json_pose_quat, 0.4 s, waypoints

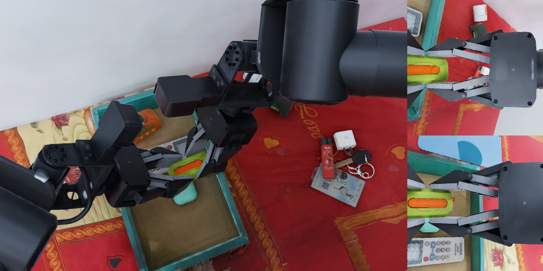R 353 -18 149, -27 48 -84, 96 13 -23, 37. L 347 22 148, -3 -80 -60, -97 -13 22, 37. Camera 145 44 840, 34 -11 -94, -30 -95 0
{"right": {"position": [0.353, -0.018, 0.149], "rotation": [0.272, -0.652, -0.702, -0.089], "gripper": 0.037}, "left": {"position": [0.347, 0.022, 0.148], "rotation": [0.363, 0.703, -0.552, 0.262], "gripper": 0.037}}

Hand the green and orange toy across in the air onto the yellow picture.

{"right": {"position": [0.362, -0.043, 0.186], "rotation": [0.262, -0.683, -0.671, -0.118], "gripper": 0.054}, "left": {"position": [0.347, 0.052, 0.160], "rotation": [0.342, 0.730, -0.519, 0.285], "gripper": 0.024}}
